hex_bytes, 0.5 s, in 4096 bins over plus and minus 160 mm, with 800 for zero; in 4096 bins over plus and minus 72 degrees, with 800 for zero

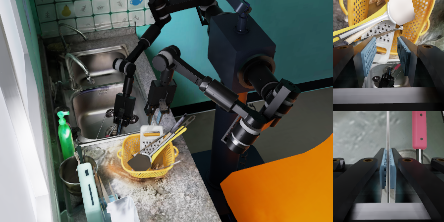R -243 1556 1615, -21 92 -33, -93 -8 35, 4. L -51 1208 1328, -21 98 3, -91 -19 -36, 30. Camera 1439, 0 66 75, 100 0 0

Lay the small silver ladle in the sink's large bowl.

7CC80488D800800800FFF800800800800800800A15
